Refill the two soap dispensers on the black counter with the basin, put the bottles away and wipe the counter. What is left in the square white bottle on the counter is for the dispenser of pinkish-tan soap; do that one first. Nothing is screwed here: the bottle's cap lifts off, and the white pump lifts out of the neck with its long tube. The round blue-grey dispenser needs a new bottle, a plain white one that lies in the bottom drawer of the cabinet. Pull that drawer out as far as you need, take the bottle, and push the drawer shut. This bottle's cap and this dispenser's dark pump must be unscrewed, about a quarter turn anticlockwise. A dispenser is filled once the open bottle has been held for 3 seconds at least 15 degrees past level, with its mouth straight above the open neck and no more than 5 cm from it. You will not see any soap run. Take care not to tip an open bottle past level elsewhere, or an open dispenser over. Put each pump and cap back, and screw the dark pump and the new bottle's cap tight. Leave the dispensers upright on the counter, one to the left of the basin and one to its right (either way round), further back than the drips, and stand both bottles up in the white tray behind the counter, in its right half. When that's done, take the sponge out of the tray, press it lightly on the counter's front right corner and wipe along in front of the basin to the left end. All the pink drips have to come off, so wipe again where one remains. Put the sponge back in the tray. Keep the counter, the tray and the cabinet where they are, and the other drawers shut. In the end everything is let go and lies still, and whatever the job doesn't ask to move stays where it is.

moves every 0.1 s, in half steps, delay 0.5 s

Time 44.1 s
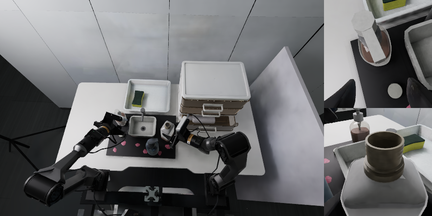C563 R499729335421534551554499584067 L428731342512579560593512466058

L505526484500520494500
L501528478497524492500
L498530476496528492500
L498528476494528492500
L502524474494528492500
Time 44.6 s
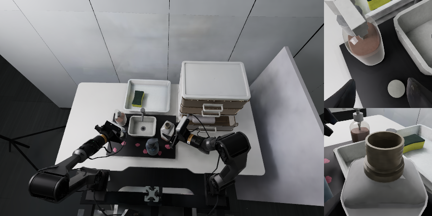C563 R499729335421534551554499584067 L428739339525572564586514450058

L500520476494524492500
L499516480496520492500
L499514484496518492500
L497508490498514494500
L497506492498514496500
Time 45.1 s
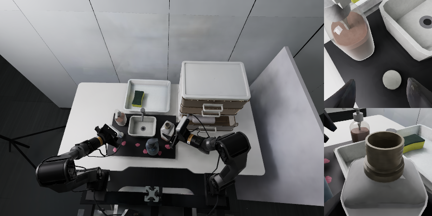C563 R499729335421533551554499584067 L427744336539572558577509437058

L495508490498516494500
L495508490498514494500
L500504494500510496500
L502500498502506498500
hold
